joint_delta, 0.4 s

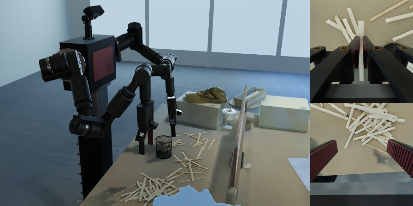R joints -69 60 127 -110 45 143 16, 446 -434 181, 0 2 -100, -1 -100 -2, 86. L joints 7 98 -25 -54 -66 87 -103, 444 -27 77, 10 -3 -99, 36 -93 6, 5. Camera 943 -1675 885, -32 88 -34, 94 35 0

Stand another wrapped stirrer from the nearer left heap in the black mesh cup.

L483481524439506470608495
